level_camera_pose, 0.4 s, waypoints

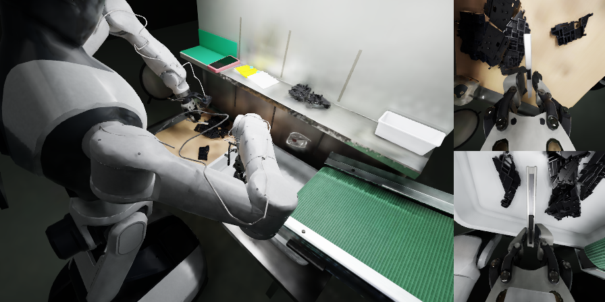R 68 683 516, -3 100 -5, 91 0 -42, 14. L -168 684 906, 31 95 -11, -32 -1 -95, 11. Camera 803, 0 71 70, 100 0 0
R517671379497600495591500458014 L458671477531595489468499405011

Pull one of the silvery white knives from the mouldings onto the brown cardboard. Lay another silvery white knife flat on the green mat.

R511670396503600505590500456000 L453646482539592497510492401000
